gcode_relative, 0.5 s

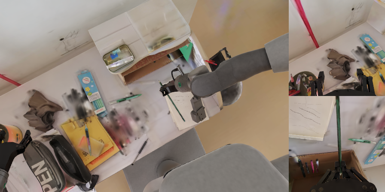R 343 -68 121, 26 29 -92, -30 93 21, 4. L 360 444 221, 76 -28 -59, -36 -93 -1, 72. Camera 173 77 1058, 18 -7 -98, -37 -93 0

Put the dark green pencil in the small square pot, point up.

T1 G91 G1 X5.7 Y-49.7 Z52.0 A6.1 B-11.9 C14.7 S0.0
